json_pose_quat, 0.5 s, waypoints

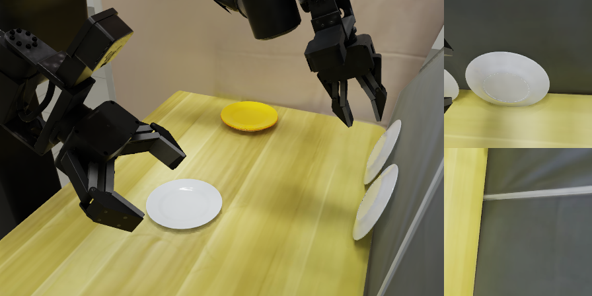R 360 -242 233, 81 7 -58, 11 -99 4, 107. L 530 93 205, 42 1 -91, -91 -2 -42, 39. Camera 543 -541 524, -32 77 -55, 92 38 0
{"right": {"position": [0.360, -0.242, 0.233], "rotation": [0.009, -0.886, -0.059, -0.459], "gripper": 0.107}, "left": {"position": [0.530, 0.093, 0.205], "rotation": [0.155, -0.699, 0.682, -0.150], "gripper": 0.039}}

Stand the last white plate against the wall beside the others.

{"left": {"position": [0.525, 0.105, 0.210], "rotation": [0.155, -0.700, 0.681, -0.150], "gripper": 0.040}}
